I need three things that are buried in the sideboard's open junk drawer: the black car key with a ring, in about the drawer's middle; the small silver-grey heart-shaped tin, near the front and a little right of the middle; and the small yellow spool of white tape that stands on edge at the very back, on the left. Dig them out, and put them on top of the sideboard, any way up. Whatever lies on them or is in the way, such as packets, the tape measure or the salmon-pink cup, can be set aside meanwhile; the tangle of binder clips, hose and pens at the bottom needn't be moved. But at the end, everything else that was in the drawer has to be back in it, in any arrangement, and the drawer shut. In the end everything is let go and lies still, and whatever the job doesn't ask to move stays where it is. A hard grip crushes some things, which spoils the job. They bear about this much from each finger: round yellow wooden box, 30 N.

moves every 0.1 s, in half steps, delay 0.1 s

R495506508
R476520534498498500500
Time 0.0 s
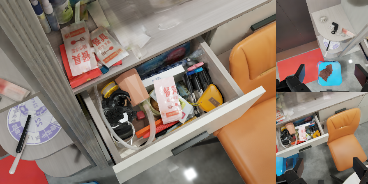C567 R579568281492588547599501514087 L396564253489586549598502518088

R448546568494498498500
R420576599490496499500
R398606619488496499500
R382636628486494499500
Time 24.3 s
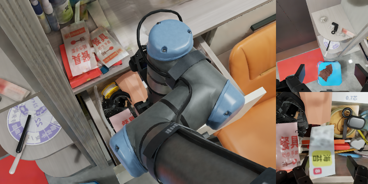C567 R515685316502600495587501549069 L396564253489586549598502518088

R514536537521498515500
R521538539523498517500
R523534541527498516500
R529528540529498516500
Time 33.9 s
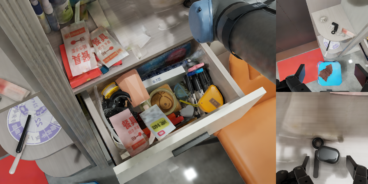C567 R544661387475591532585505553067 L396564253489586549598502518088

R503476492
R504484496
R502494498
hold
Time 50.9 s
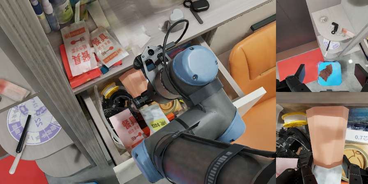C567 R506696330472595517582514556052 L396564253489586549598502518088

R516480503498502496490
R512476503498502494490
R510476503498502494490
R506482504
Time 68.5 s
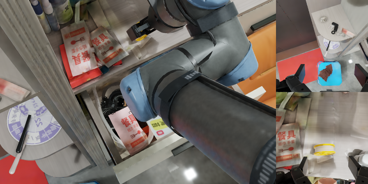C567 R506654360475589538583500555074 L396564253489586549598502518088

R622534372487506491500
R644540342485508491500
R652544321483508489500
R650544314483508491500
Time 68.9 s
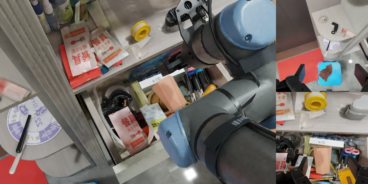C567 R527660336481593531585500553074 L396564253489586549598502518088

R635542325485508491500
R609534354489506493500
R570524405494504494500
R533510458
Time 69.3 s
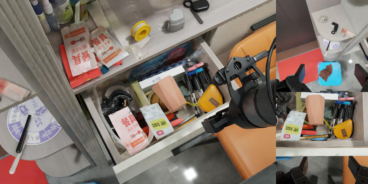C567 R550667306487596523587500549074 L396564253489586549598502518088

R509504491
hold
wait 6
R502512500
R500524500
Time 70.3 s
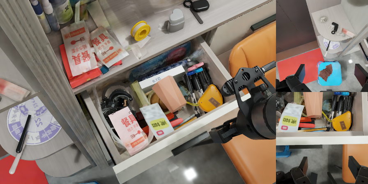C567 R552668303488597523587500548074 L396564253489586549598502518088

R500534500
R500532500
R500532500
R500532500
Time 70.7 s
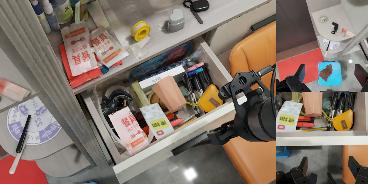C567 R552673303488597523587500548074 L396564253489586549598502518088

R496532502
R494532506
R491524515
R485516523
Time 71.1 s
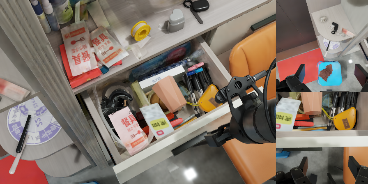C567 R552679304488597523587499548074 L396564253489586549598502518088

R484506527
R484504527
R484502527
R482500529
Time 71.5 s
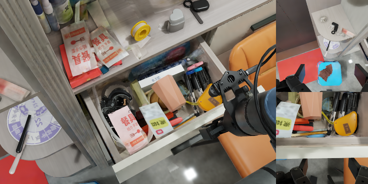C567 R549681309488597523587499548074 L396564253489586549598502518088

R482500529
R482500527
R482500527
R482500527
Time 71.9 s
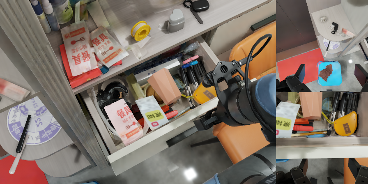C567 R547681314488597523587499548074 L396564253489586549598502518088

R482500529
R482500529
R482500527
R482500527
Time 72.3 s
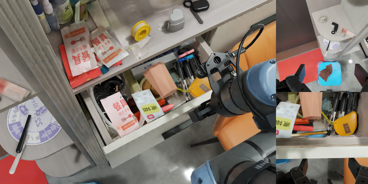C567 R544681319488597523588499548074 L396564253489586549598502518088

R482500527
R482500529
R482500527
R482500527
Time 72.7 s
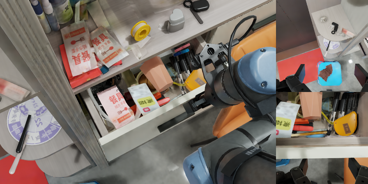C567 R541681324488597523588499548074 L396564253489586549598502518088

R482500527
R482500529
R482500527
R482500527
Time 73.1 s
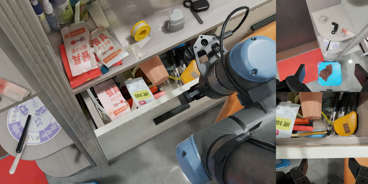C567 R538681330488597523588499548074 L396564253489586549598502518088

R482500527
R480500529
R480500527
R482500527
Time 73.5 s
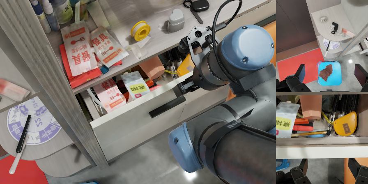C567 R535681335488597523588499548074 L396564253489586549598502518088

R482500527
R482500527
R482500527
R482500527
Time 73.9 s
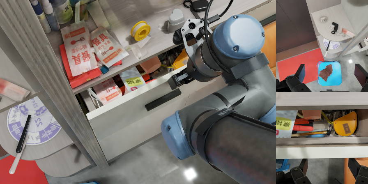C567 R532681340488597523588499548074 L396564253489586549598502518088

R482500527
R482500527
R482500527
R480500529
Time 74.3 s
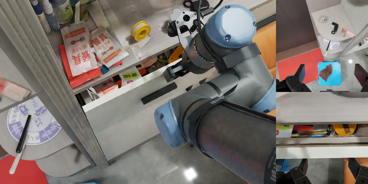C567 R530681345488597523588499548074 L396564253489586549598502518088

R480500527
R480500527
R482500527
R482500527
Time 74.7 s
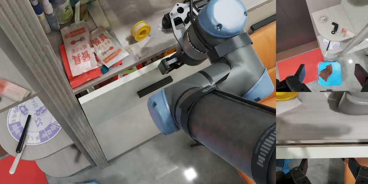C567 R527681350488597523588499548074 L396564253489586549598502518088

R485500521
R487502517
R489502513
R489500515
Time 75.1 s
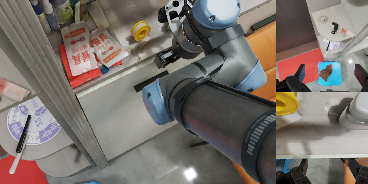C567 R525681354488597523588499548074 L396564253489586549598502518088

R492500507
R494500502
R501496490
R507492482
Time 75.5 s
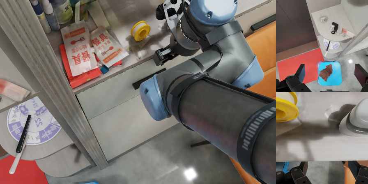C567 R524681356488597523588499548074 L396564253489586549598502518088

R509484477
R507480482
R507476484
R507476484
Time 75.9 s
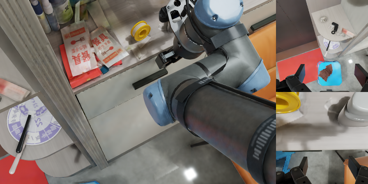C567 R526678352488597523588499548074 L396564253489586549598502518088

R507474484498500500507
R505476484498500500507
R505476484500500500510
R507476484
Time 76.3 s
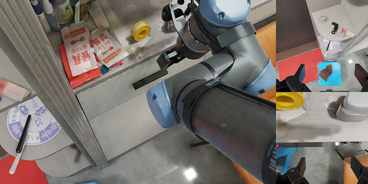C567 R527674350488597522587500548081 L396564253489586549598502518088

R507474486500500500505
R505474486
R503484488
R502492494
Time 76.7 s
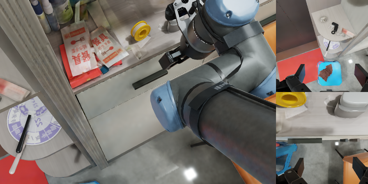C567 R528670347488597523587500548086 L396564253489586549598502518088

hold
hold
hold
hold
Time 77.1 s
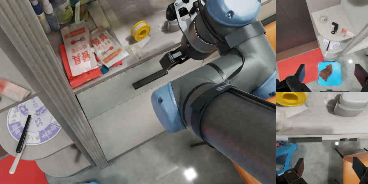C567 R528670347488597523587500548087 L396564253489586549598502518088

hold
hold
hold
hold
